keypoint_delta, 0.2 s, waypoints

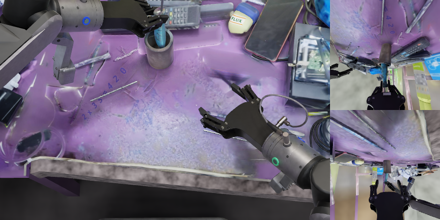R 111 717 243, -53 50 69, -80 0 -60, 69. L -6 684 403, 76 56 33, -50 16 85, 18. Camera 851, 1 95 30, 100 -1 0

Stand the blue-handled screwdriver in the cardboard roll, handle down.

R500500500504500502496500497 L500512499508497484490503514
